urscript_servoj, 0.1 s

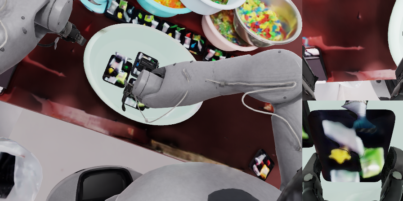R joints 18 -96 -60 -87 124 32 -20, 388 -52 26, 20 -8 -98, -40 -92 0, 93. L joints 15 -48 -17 -82 16 13 -67, 541 208 181, 32 -14 -94, -41 -91 0, 120. Camera 145 198 858, 25 -34 -91, -9 -94 33
servoj([0.3107, -1.6779, -1.0406, -1.5154, 2.1704, 0.5585, -0.3435]) # right
rq_move(58) # right
servoj([0.2617, -0.8440, -0.3044, -1.4372, 0.2730, 0.2282, -1.1679]) # left
rq_move(1) # left

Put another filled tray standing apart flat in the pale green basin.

servoj([0.2800, -1.6890, -1.0466, -1.4859, 2.1618, 0.5566, -0.3346]) # right
rq_move(85) # right
rq_move(0) # left
